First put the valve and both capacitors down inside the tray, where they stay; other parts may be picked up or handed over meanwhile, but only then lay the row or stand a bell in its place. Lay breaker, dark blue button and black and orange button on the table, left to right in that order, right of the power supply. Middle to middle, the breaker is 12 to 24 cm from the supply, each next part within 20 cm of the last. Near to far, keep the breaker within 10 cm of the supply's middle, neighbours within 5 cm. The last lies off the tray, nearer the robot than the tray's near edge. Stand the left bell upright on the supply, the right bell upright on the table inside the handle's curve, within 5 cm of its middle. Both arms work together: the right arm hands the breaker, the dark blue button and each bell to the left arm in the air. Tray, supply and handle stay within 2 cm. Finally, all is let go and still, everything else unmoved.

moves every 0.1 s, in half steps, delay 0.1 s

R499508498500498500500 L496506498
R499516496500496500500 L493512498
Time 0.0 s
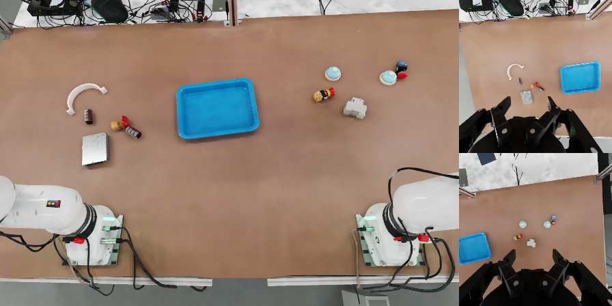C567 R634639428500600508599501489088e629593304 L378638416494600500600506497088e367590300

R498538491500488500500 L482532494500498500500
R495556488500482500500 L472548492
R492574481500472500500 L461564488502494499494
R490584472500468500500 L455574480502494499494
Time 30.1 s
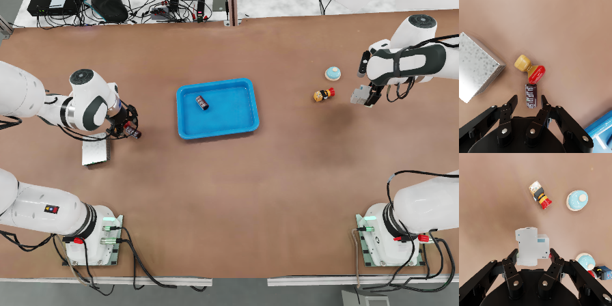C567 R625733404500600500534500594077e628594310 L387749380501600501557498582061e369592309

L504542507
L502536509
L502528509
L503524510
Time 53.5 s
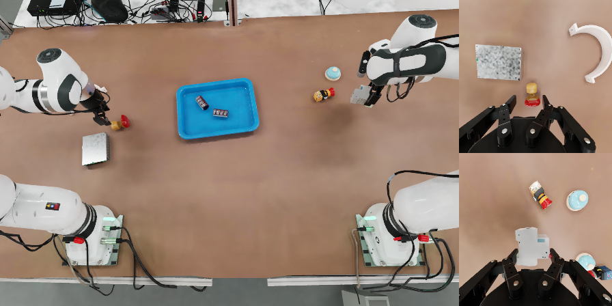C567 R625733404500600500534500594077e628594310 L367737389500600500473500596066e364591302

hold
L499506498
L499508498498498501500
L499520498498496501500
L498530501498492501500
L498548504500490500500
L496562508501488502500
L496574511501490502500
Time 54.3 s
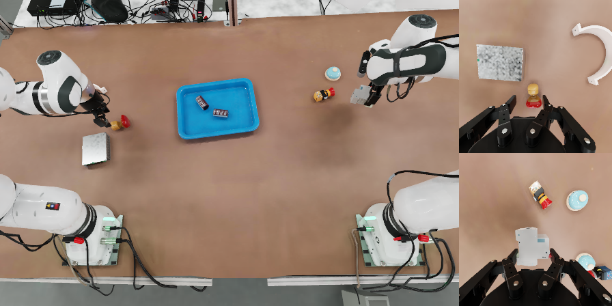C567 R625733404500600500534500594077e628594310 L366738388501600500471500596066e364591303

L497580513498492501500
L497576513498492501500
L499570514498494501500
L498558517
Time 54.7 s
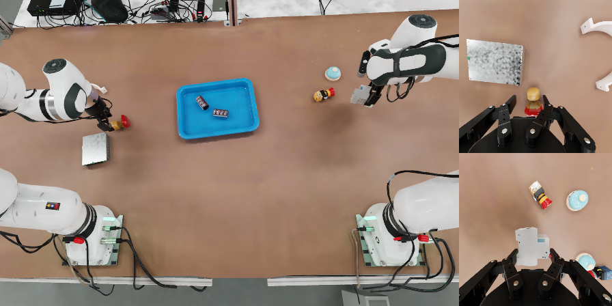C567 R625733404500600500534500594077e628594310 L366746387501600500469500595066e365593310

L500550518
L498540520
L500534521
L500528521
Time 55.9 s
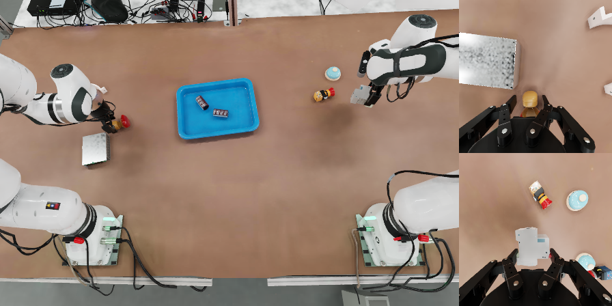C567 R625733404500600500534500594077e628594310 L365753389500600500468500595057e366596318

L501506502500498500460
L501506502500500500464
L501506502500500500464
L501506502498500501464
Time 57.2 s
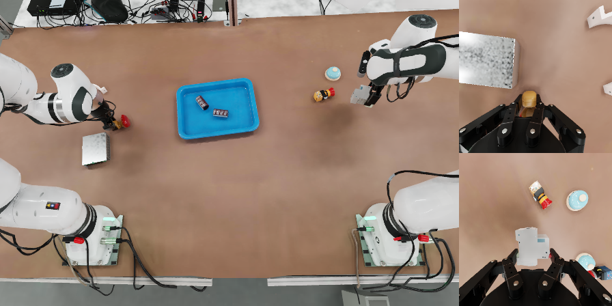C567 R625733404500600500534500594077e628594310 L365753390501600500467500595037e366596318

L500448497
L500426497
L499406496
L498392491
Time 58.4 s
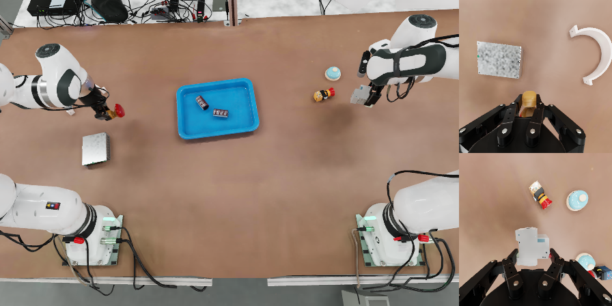C567 R625733404500600500534500594077e628594310 L367735391501600499468501595037e364591303

L492482484
L492482484
L493482485
L497482487
L499488490
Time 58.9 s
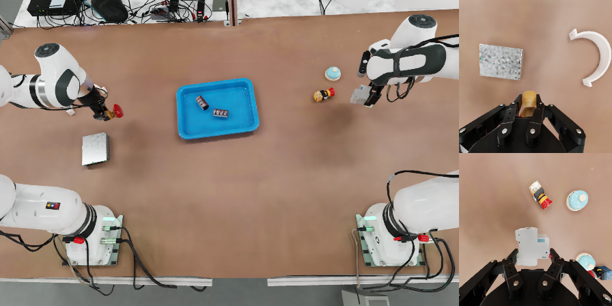C567 R625733404500600500534500594077e628594310 L365734390500600499467501595037e364591302

L502494493
L503500497
L504502499
L504502502
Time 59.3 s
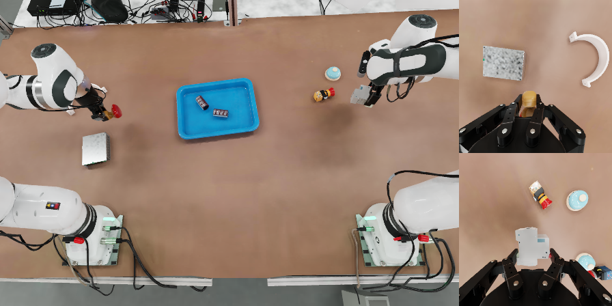C567 R625733404500600500534500594077e628594310 L365733389500600500467500594037e364590299

L504502502
L504502502
L504502502
L504502502
L504502502
L504502502
L503502503
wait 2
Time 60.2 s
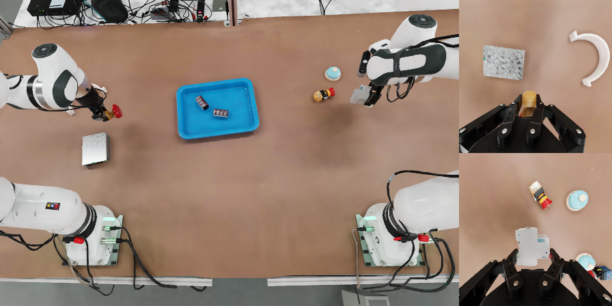C567 R625733404500600500534500594077e628594310 L366733389500600499467500595037e364590298

hold
L500494503
L503488503
L517472504500502500490
L532456504500504500490
L558448507502508499490
L577448508503510500490
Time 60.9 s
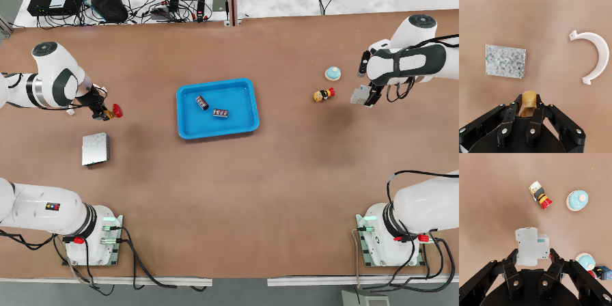C567 R625733404500600500534500594077e628594310 L368730389500600499468501595037e364590297

L568462506503508500490
L576474507500508500490
L579484507500508500490
L589486509499510498490
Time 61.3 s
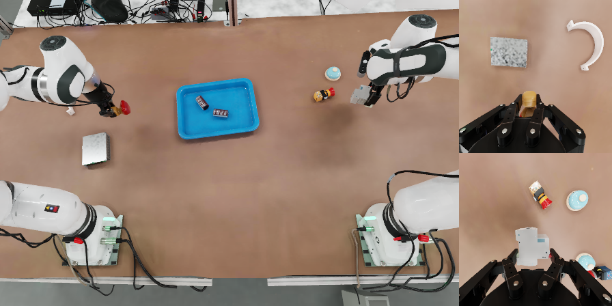C567 R625733404500600500534500594077e628594310 L378725389499600501473499596037e365589292

L598490512499510498490
L604494512499512498490
L607498515497512497490
L580504514496508498490
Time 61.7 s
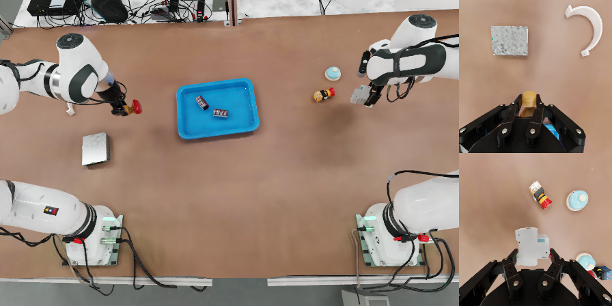C567 R625733404500600500534500594077e628594310 L391722389499600502479498598037e367589292

L581508516495508497490
L588514518495508497490
L602516519495510497490
L585516517495506497490
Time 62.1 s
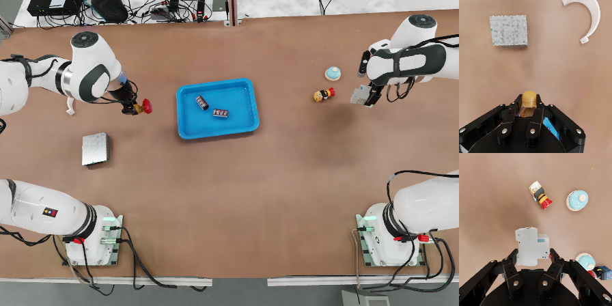C567 R625733404500600500534500594077e628594310 L402721389498600503484497599037e368589293

L591518518493508495490
L594518518493508495490
L606516518493510495490
L588516515495508497490
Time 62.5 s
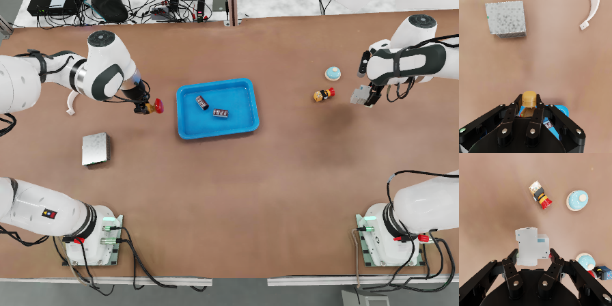C567 R625733404500600500534500594077e628594310 L413721389499600503489497599037e371590297

L592520514493508498490
L594522515493508498490
L598524517493510498490
L605530519494510499490
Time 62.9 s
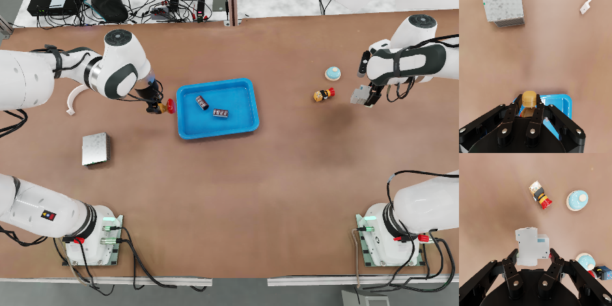C567 R625733404500600500534500594077e628594310 L425721389499600502493498600037e374591301

L610538520494512499490
L591538518494508499490
L586550519494508499490
L582558517496508498490
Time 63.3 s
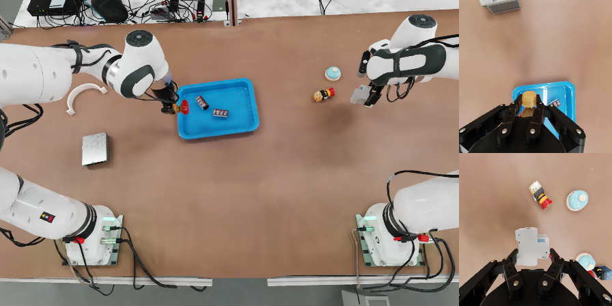C567 R625733404500600500534500594077e628594310 L437724390499600502499498600037e378593307

L578570518496508498490
L577582517496508495490
L562594518496506495490
L548600517496506495490
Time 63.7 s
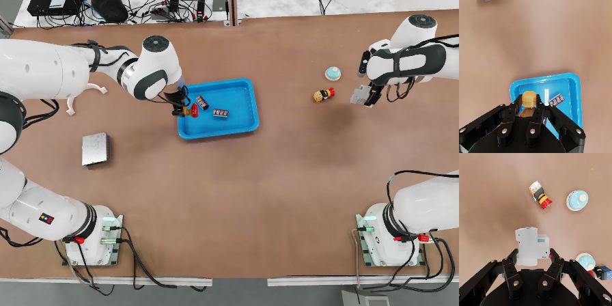C567 R625733404500600500534500594077e628594310 L445731390498600501503499600037e382596314

L537582516
L528574515
L524564516
L521556516
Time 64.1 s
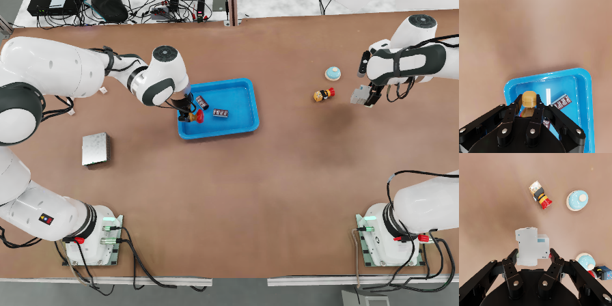C567 R625733404500600500534500594077e628594310 L448741390498600500505500600037e386600321

L520552515
L522550513
L522546513
L522542513
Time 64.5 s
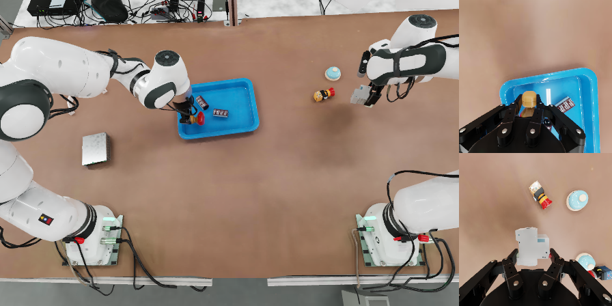C567 R625733404500600500534500594077e628594310 L448746391498600500505500600037e387602324

L520540512
L520540512
L519538513
L519536513
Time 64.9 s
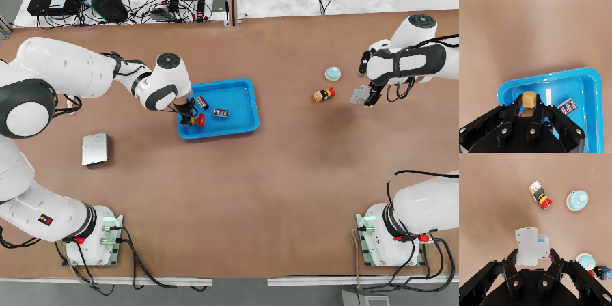C567 R625733404500600500534500594077e628594310 L448748391498600500505500600037e388604326

L519534513
L520530512
L520528512
L519526510
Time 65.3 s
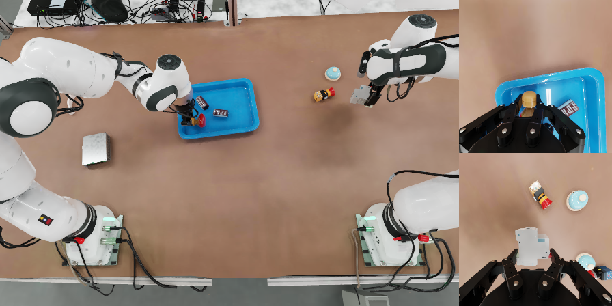C567 R625733404500600500534500594077e628594310 L448750391498600500505500600037e389604327

L519524510
L517524511
L517524511
L517524511
L519524510
L519524510
L516522510
L515518508
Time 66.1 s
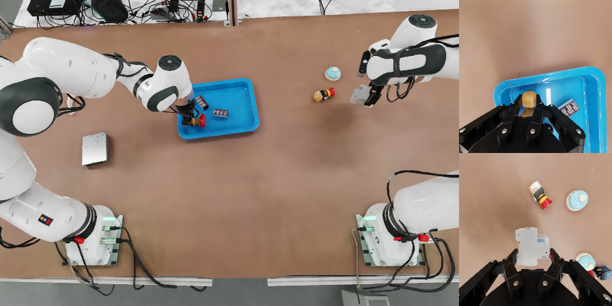C567 R625733404500600500534500594077e628594310 L449751391499600500505500600037e389605328

L512516508
L511514507
L511514507
L511514507
L511514507
L511514507
L511514507
L509512505
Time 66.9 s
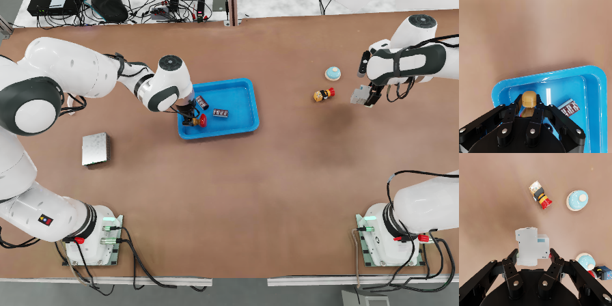C567 R625733404500600500534500594077e628594310 L449752392499600500505500600037e390606328

L508510504
L504506502
L502504499
L502504499
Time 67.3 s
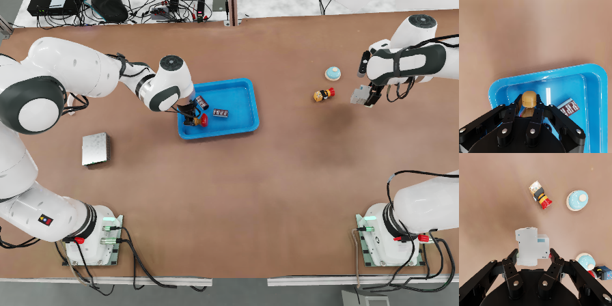C567 R625733404500600500534500594077e628594310 L450753392500600500505500600037e390607329

L502504499
L502504499
L502504499
L502504499
L502504499
L502504499
L502504499
L502504499
L500504497500500500523
L500504497500500500523
L500504497500500500523
L500502497500500500516
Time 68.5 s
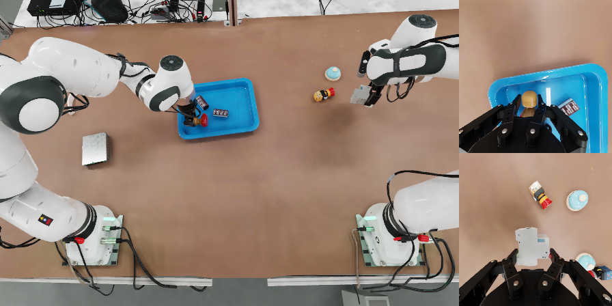C567 R625733404500600500534500594077e628594310 L450753392500600500505500600049e390607330

L499498498500500500505
L500496500
L500494500
L499492498
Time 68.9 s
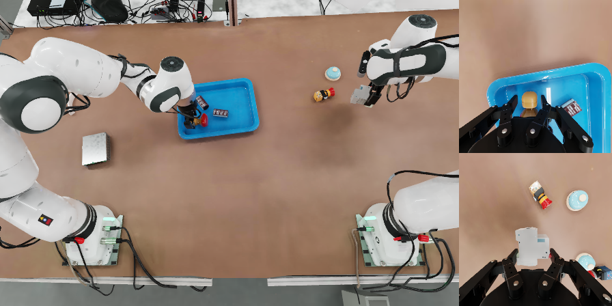C567 R625733404500600500534500594077e628594310 L451754392500600500505500600060e391607330

L499494498
L499494498
L497494500
L497494500
L497486500
L497478500
L497456500
L496436495
R500492500 L494410492
R497486500 L490386488
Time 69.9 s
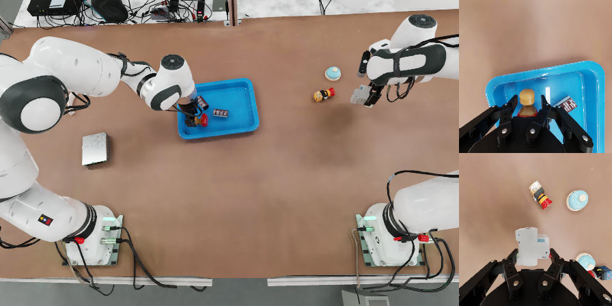C567 R625733404500600500534500594077e628594310 L452752394501600501505499600060e390607329

R497484500 L486392483
R483472498 L486388483496502493500
R470460499 L487388482495504488505
R442456499498498501490 L492392481494506484509
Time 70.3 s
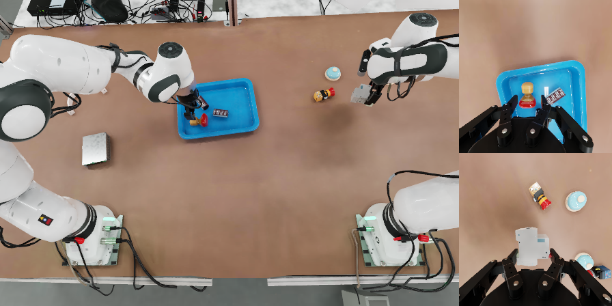C567 R625732404500600500534500594077e628594309 L454739395502600502504498600060e387602323

R421456499 L495398481494508484509
R429468497 L492422478495508488500
R422478497500500500490 L498436478497508490500
R417484497 L506444479495508488500
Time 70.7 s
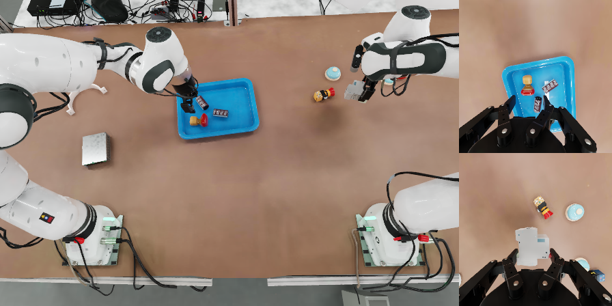C567 R616726405500600500531500595077e627593306 L456727396509600501506498600069e384598318

R409486498 L513444481494508487500
R402488498497500500490 L520444486494508487509
R398490499 L525444489496508485509
R398494502 L530446493496508485509
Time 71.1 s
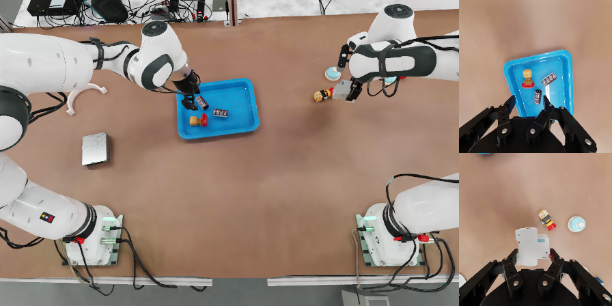C567 R603724404500600500530500595077e625593305 L460722396515599500508499600073e383597316

R396500504498500501490 L536452493494508484506
R396506506 L540458495494508484506
R396510506497500500490 L543462498493510482506
R394512508 L551470502495510481505
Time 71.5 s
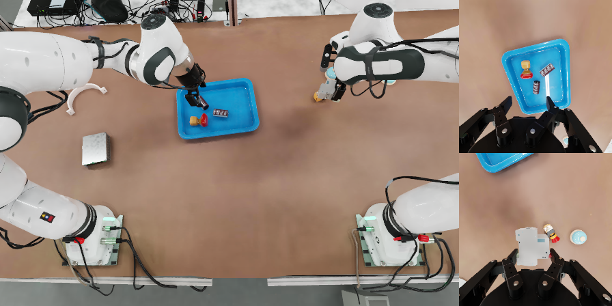C567 R588722403500600501528499596077e622593306 L467716397522597500510498600084e383597316

R393512509496500498490 L559478505493510480505
R393512509 L567486509492510478500
R394512510496500498490 L577492514492512475500
R397512511 L586496519493512472500
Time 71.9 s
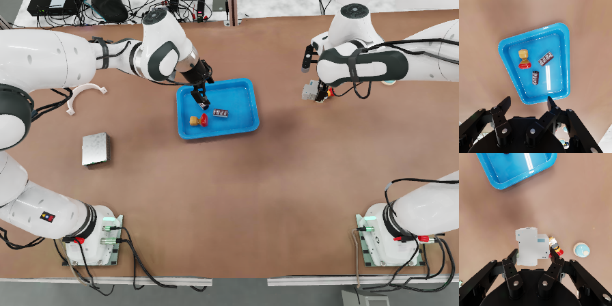C567 R573722403499600501527500596077e619595309 L475714398530595497512499599088e385599319

R398514509499500498490 L592496522494512471500
R398514509499500498490 L596496524494512471500
R397516508497498497490 L599494524494512471500
R410516508 L587492523494510474500
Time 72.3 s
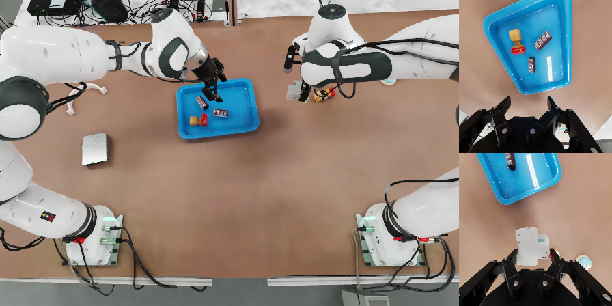C567 R559721403498600501525500597077e615596313 L488715400541591493517500599088e388603326

R410516508 L587490523494510474500
R416518508 L582488523495508475500
R428518508 L571486519496508477500
R435518507 L564486517496506480500
